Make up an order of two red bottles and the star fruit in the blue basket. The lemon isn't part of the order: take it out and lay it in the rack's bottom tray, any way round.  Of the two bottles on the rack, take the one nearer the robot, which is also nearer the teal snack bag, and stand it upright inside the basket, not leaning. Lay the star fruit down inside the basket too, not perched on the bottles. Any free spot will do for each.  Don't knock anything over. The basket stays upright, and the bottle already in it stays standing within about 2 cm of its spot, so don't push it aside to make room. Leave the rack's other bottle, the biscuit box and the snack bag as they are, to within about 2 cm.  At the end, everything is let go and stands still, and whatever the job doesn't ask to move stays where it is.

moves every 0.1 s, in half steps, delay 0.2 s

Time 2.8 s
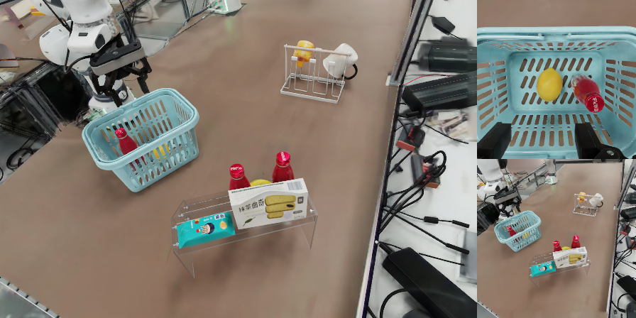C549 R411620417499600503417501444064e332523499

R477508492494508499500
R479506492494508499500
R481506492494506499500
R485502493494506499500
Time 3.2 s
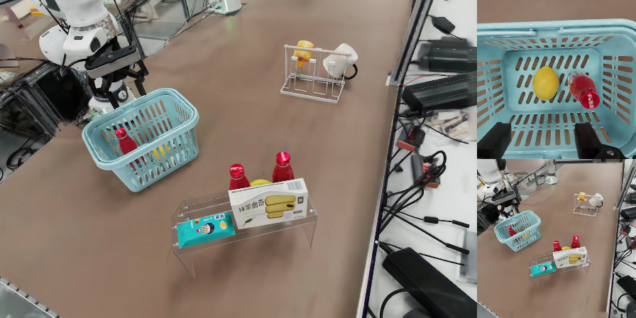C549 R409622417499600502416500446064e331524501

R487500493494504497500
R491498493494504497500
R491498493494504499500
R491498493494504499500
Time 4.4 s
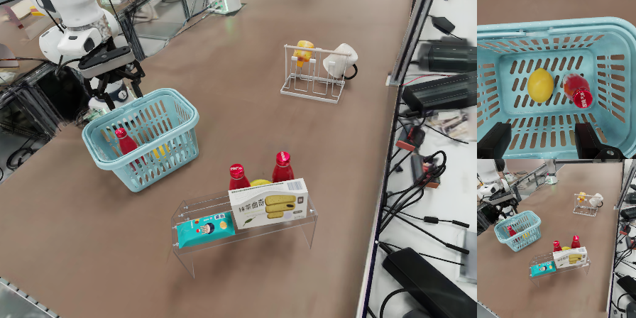C549 R407622416500600499415500448064e328526503

R502508500498502502500
R502516502496506502500
R505536506488512505500
R505554510483518508500
R507574515477526512500
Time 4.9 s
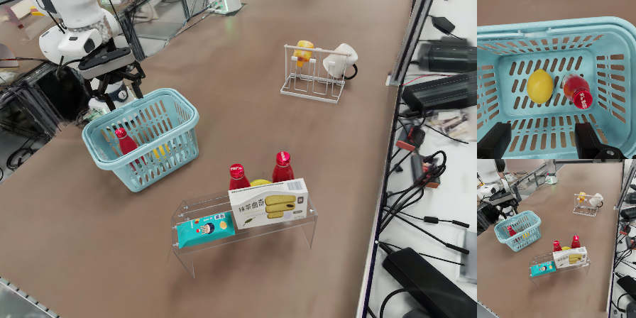C549 R407623415500600498414499450064e329526504

R506586518471530515500
R504592518469534517500
R503596516469536517500
R507598509475532516500
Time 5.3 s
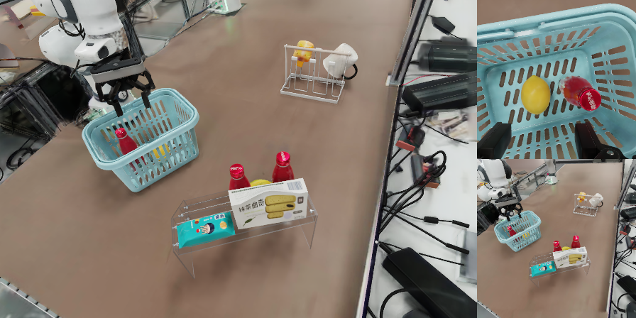C549 R409635418493599484407488464064e333525506

R512600503483526514500
R516594501489522513500
R516574499495516510500
R518566498499508508500
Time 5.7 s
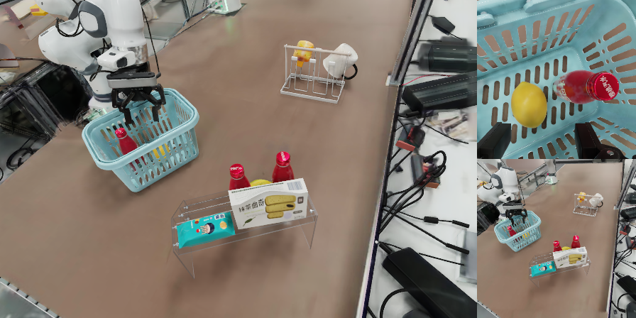C549 R409649419485595473404479481064e343522505

R520556496501504506500
R521548492
R521542492
R520532494
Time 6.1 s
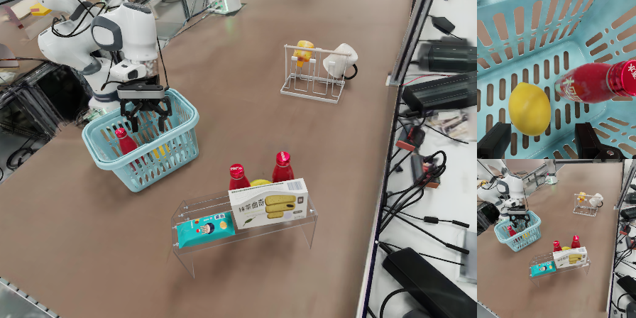C549 R410657419482594471404477485064e353518498

R520528494
R520524496
R518524494
R518524496
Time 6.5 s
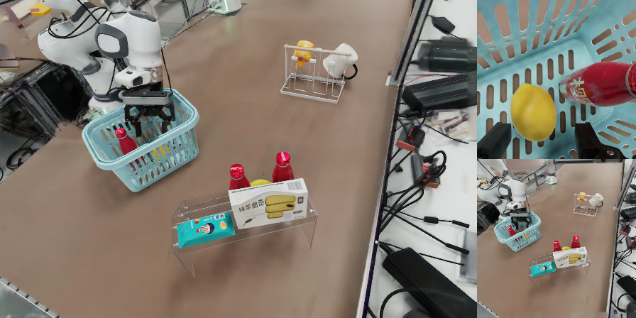C549 R412661419481594472404476485064e358517494

R516524497
R516520497e526496456
R514516497e521496460
R514512497
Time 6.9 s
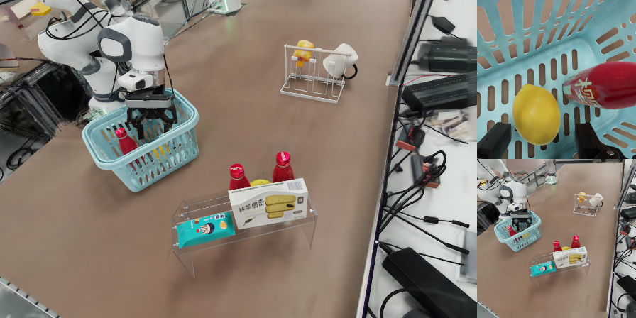C549 R412664418481594471404476485064e361516491

R514510499
R514506501
R512506501
R512504501
